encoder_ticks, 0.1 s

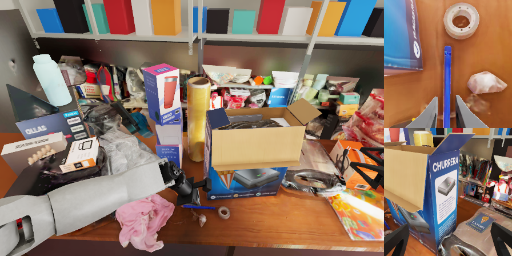R joints 5 -35 -26 104 -33 -24 55, 560 -431 316, 75 65 -7, 66 -75 0, 89. L joints 62 41 -88 -86 24 25 47, 593 44 42, 3 -50 -86, -100 6 -7, 19. Torso joints -82. Base. Camera 153 59 711, 82 1 -58, 1 -100 0
2106,1644,1749,3235,1671,1775,2677,89,2759,2510,1052,1068,2323,2330,2580,19,-82,0,0,2048

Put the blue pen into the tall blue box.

2106,1644,1749,3235,1671,1775,2677,89,2759,2508,1050,1071,2320,2324,2581,19,-82,0,0,2048
